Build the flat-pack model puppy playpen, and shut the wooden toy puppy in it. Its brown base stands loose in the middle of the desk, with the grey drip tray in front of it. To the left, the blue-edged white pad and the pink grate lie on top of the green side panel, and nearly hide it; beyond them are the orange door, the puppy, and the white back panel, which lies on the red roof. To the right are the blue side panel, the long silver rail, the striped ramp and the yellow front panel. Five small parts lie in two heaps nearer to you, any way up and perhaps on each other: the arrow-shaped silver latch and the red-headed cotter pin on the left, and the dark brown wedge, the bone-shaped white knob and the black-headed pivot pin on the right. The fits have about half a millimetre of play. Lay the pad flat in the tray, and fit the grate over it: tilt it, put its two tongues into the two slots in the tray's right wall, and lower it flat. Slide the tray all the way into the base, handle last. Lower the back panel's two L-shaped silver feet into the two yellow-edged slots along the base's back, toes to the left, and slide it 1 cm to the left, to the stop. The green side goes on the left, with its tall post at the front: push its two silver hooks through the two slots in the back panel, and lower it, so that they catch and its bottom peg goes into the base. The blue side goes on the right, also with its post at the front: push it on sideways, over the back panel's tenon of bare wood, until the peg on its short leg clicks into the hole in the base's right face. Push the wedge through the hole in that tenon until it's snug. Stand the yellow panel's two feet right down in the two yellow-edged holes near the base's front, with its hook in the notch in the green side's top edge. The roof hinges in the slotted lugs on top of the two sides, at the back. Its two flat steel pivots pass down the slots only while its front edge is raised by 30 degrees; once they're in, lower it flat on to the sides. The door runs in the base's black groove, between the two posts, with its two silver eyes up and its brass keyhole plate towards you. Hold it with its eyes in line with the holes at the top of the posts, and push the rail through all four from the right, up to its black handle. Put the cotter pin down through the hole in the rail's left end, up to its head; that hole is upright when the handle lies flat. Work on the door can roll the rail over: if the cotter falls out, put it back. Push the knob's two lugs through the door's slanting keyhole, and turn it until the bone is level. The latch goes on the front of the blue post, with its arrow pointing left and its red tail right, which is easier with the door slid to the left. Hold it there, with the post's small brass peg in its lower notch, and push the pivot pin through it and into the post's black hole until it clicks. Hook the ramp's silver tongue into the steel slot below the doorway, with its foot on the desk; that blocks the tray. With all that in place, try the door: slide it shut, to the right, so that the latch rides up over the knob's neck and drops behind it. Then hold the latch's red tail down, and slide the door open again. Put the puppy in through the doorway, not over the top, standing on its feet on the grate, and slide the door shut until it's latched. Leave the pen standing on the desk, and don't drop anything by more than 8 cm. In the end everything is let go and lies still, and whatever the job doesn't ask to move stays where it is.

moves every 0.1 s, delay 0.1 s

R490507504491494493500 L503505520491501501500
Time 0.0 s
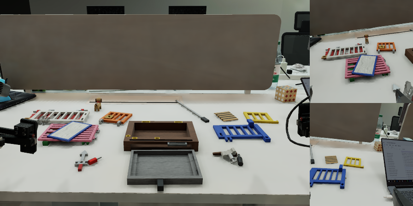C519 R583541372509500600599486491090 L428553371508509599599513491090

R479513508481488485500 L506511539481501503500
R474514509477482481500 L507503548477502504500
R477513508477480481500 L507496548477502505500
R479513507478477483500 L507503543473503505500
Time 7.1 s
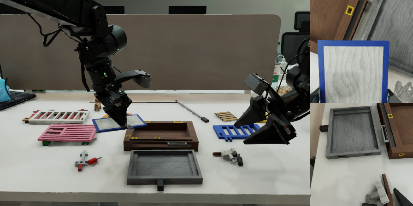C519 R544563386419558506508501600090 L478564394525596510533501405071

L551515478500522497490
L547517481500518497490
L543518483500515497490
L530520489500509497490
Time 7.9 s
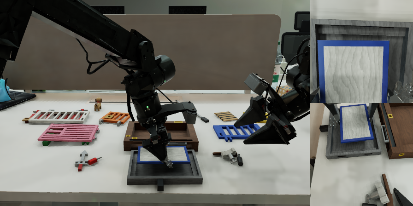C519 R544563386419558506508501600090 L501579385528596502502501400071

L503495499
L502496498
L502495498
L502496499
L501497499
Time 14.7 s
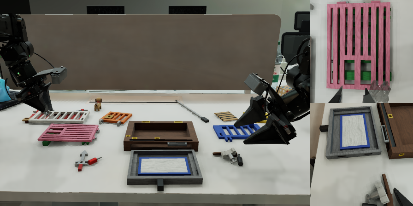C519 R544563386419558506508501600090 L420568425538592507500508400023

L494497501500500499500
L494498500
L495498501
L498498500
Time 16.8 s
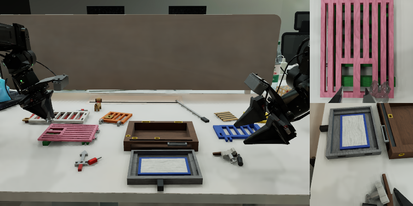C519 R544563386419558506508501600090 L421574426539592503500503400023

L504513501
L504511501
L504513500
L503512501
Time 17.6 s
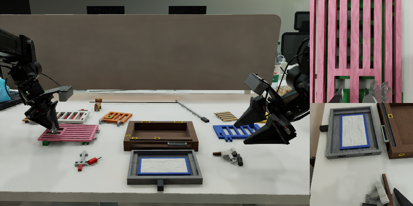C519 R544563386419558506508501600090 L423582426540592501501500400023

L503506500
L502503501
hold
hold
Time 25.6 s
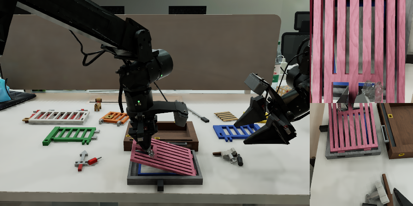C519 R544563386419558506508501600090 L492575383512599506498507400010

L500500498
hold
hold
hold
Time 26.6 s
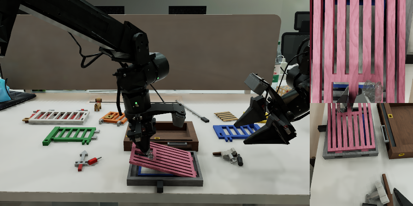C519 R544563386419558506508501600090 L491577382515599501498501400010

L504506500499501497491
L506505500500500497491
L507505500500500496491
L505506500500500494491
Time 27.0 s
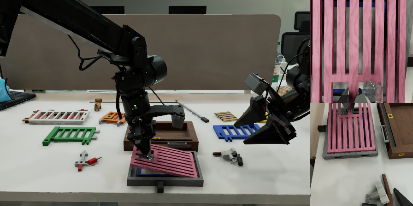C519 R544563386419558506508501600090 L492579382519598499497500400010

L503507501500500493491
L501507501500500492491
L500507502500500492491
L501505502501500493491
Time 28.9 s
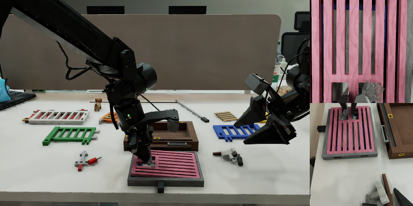C519 R544563386419558506508501600090 L493583382531595499497500400010

L501507500499501495491
L500507500499501495491
L500505500500501497491
L499503500
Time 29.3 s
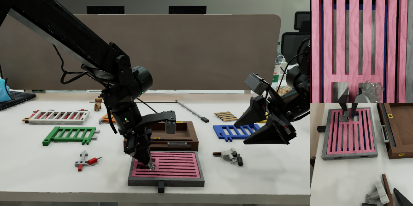C519 R544563386419558506508501600090 L493585382536593498496499400010

L499503500
L499503500
L499503500
L499502500
L499502500
L500502500
L500502500
L500502500
L499502500
hold
L500502500500500500514
L500502500500500500510
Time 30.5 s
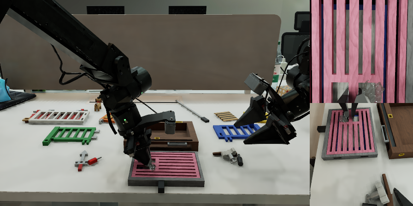C519 R544563386419558506508501600090 L493585382537593499496500400010

L499502501500500501508
L498502502
L497502502
L497502502
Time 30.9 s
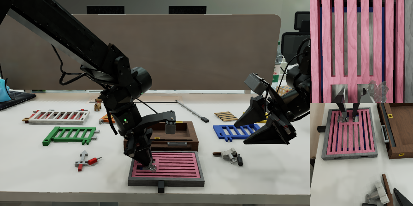C519 R544563386419558506508501600090 L494585382538592498494500400019

L493490502
L488479502
L491475492498489505500
L497474484497481508500
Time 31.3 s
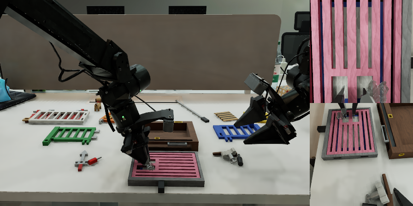C519 R544563386419558506508501600090 L491582382535594498496500400019

L503483477496471511500
L504489476497464512500
L504491479500459511500
L502492481502457509500
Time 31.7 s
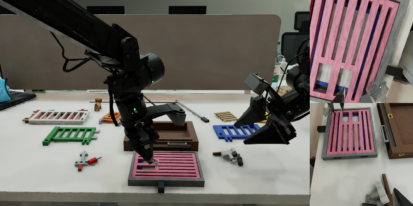C519 R544563386419558506508501600090 L493577373522597505528499404019

L501492483506456506500
L501493484508456503500
L502492484511457499505
L502492485513458496505
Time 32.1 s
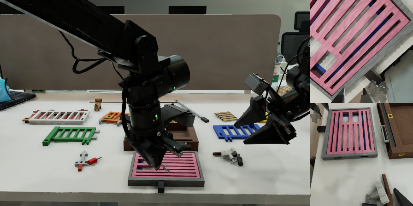C519 R544563386419558506508501600090 L496576365508598519570508429020

L504490486515459492500
L505490485516459489500
L506489482517461485500
L506489478517463482500
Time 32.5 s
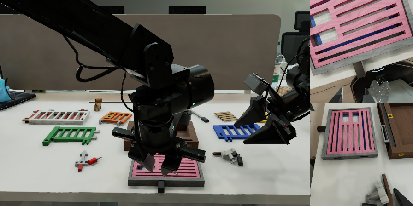C519 R544563386419558506508501600090 L500575357502592538594511469023

L503490488512475487500
L500492499506486493500
L498493506503493497500
L498494504503497498500
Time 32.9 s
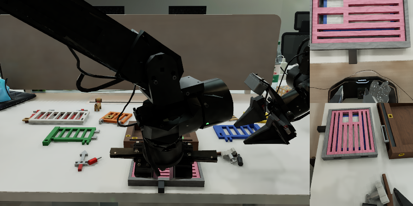C519 R544563386419558506508501600090 L502574351502587549600501493023

L498494503502498499500
L498494503502498499500
L498496502
L499497502
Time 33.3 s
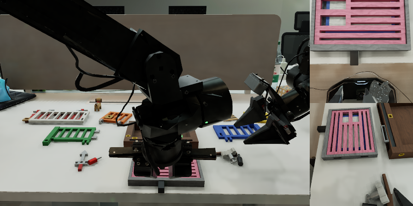C519 R544563386419558506508501600090 L502573352502587550600501495023

L500498501
hold
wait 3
L499511509501500500500
L499520516
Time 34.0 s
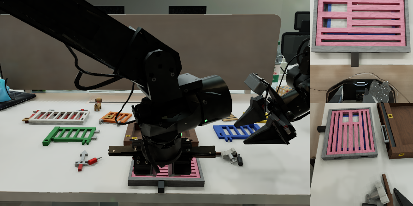C519 R544563386419558506508501600090 L502572352502586551600500496023

L499521515
L501519511501501501500
L502517509
L501517509
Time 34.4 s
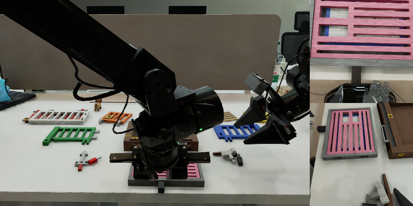C519 R544563386419558506508501600090 L501578358502585552600500497023

L500512507
L500510505
L501510504
L500511503
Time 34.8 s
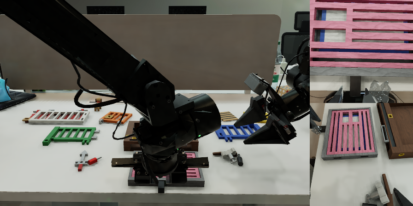C519 R544563386419558506508501600090 L501582360502585553600500497023

L500511503
L500509502
L501509502
L501510502
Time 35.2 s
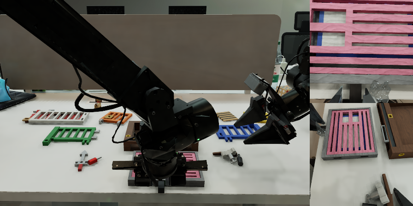C519 R544563386419558506508501600090 L501584362501585553600500497023

L501509500
L500506499
L500504498
L500504498
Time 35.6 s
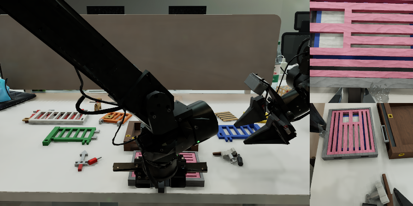C519 R544563386419558506508501600090 L501586363501585553600500497023

L500504498
L500504498499501500477
L500503499499500500477
L500502499500500500488
L500502499500500500488
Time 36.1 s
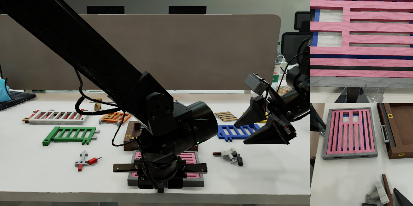C519 R544563386419558506508501600090 L501586363502585553600500497013

L500502499499500500488
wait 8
L497500500
L494499500500499500490
L491497500
L488496501
L490496504
L494496508
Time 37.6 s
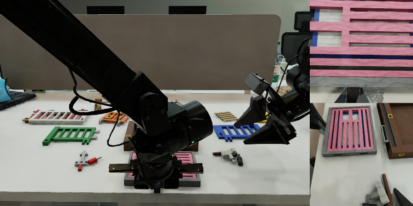C519 R544563386419558506508501600090 L499586363502585553600500497013

L497495510
L499495510
L500495508
L501495508
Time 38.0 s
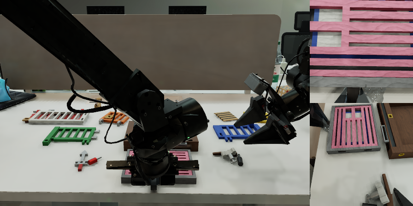C519 R544563386419558506508501600090 L497586365501586552600500498013

L501495510
L502495509
L502495506
L502495504
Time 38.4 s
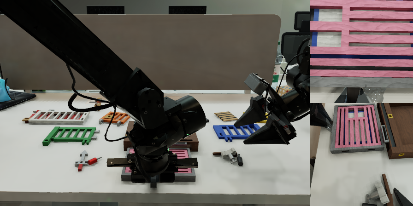C519 R544563386419558506508501600090 L497586367501586551600501498013

L502495504
L502495504
L502495504
L501495503
L501496503
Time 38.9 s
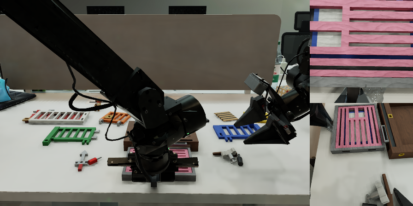C519 R544563386419558506508501600090 L498586367501586551600501497013

L500496502
L500496502
L500497502
L500498502
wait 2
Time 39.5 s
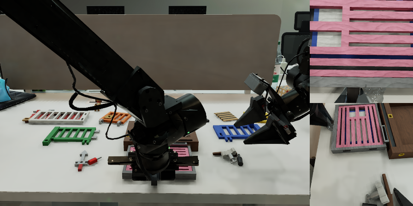C519 R544563386419558506508501600090 L498585368501585552600501497013

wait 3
L500499500
L500499501
L499499502
L498498504499499500490
L499498504
L501498503
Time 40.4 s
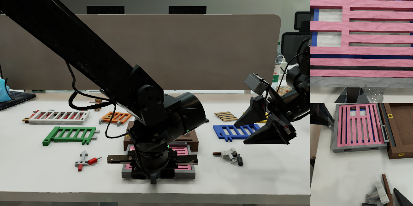C519 R544563386419558506508501600090 L497585369501585552600501498013

L502499502
L502500502
L502501503
L501501503
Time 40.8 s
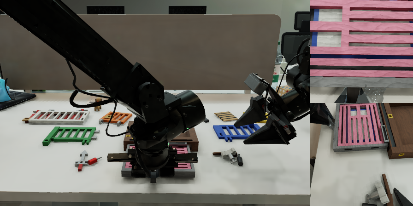C519 R544563386419558506508501600090 L497585369500586551600501498013

L501501503
L501500503
L501500506
L501500509
L501500508
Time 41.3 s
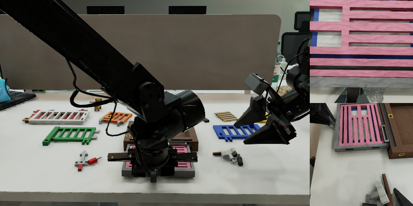C519 R544563386419558506508501600090 L497585370500586551600501498013

L500500500500500500490
L500500500
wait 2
L500500497
L500500494
L499500494
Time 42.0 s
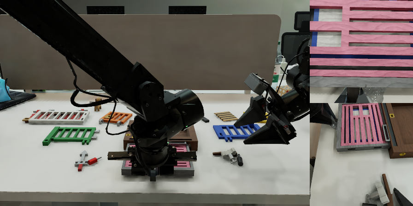C519 R544563386419558506508501600090 L497585370500586551600501498013

L498501497500501500490
L497501499
L497501500
L498501499
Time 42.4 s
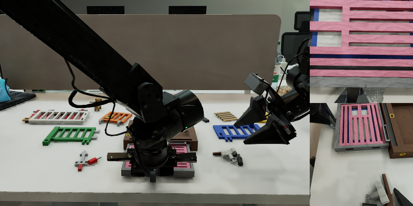C519 R544563386419558506508501600090 L497585370501586552600501497013

hold
L499501498
hold
hold
hold
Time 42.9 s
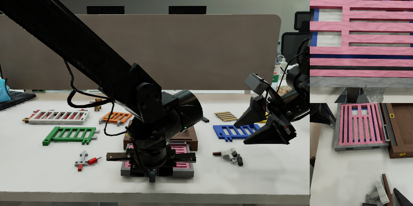C519 R544563386419558506508501600090 L497585369501586552600501497013

hold
L500501500500501499490
hold
hold
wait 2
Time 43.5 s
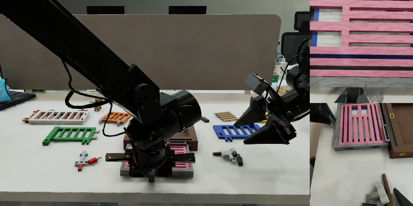C519 R544563386419558506508501600090 L496585369501585552600501497013

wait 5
L500501501
L500501501
L499500501
L500500501
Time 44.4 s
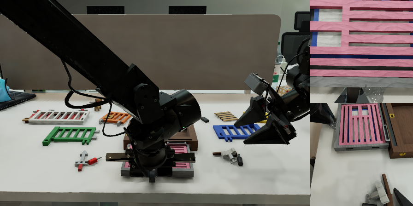C519 R544563386419558506508501600090 L497585370502586552600500496013

L500499502
L501500502
L502500502
L502501502
L501502502
L501501502
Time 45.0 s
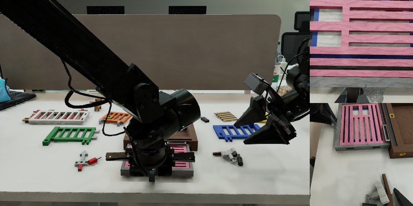C519 R544563386419558506508501600090 L497585370502586552600500496013

L501500503
L501500506
L501500509
L501500510
L502500511
L502500508
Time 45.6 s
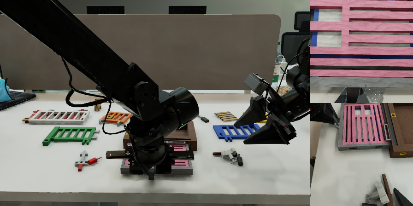C519 R544563386419558506508501600090 L496585372502586551600500496013

L500500500
L500500500
hold
hold
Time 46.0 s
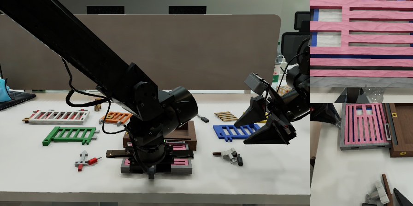C519 R544563386419558506508501600090 L496585373502586551600500496013

hold
L499500498
L498500495500501500490
L498500495
L497500496500502501490
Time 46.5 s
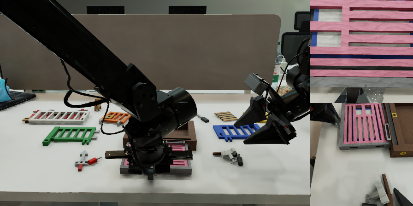C519 R544563386419558506508501600090 L496585372502586551600500496013

L495500496500503501490
L495499499500503501490
L497499501
hold
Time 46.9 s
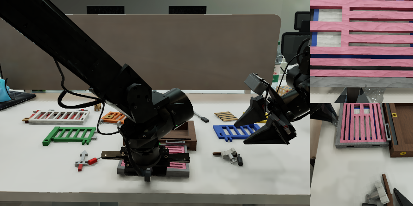C519 R544563386419558506508501600090 L494585371503586552600501492013

hold
hold
hold
L501500501499501499490
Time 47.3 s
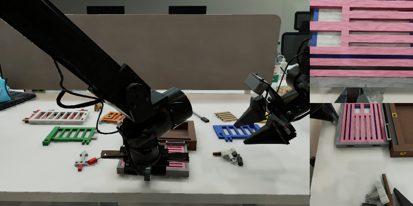C519 R544563386419558506508501600090 L494585371503586551600501492013

hold
hold
hold
hold
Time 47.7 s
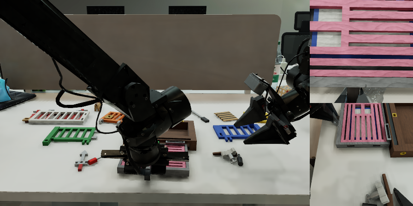C519 R544563386419558506508501600090 L494585371504586551600500491013

hold
L500500500
L500499501
L500499501500501499490
L499500502
L500499502
L501499502
L502500501
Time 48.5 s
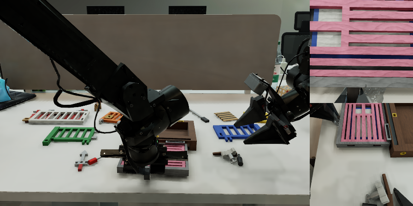C519 R544563386419558506508501600090 L494585372505586551600500490013

L502500502
L502500502
L501501502
L501501503
L501500504
L502500506
L500500500
L500500500
